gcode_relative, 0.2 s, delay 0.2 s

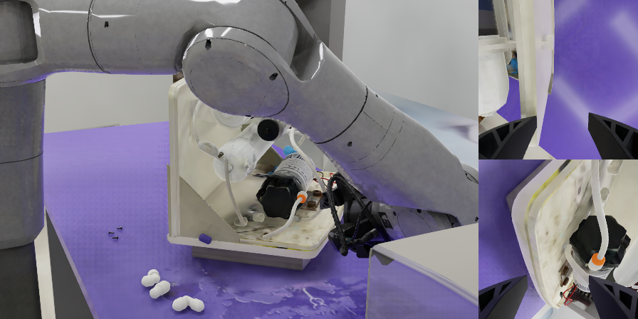R 464 -221 89, 1 90 -43, -36 41 84, 50. L 452 185 307, 9 10 -99, -73 68 0, 54. Camera -54 -954 468, 41 86 -31, 90 -43 1

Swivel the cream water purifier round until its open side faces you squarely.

T1 G91 G1 X1.4 Y0.9 Z1.2 A0.1 B-0.4 C1.1 S49.3
T2 G91 G1 X0.1 Y-0.1 Z0.7 A0.3 B-0.2 C0.4 S54.2
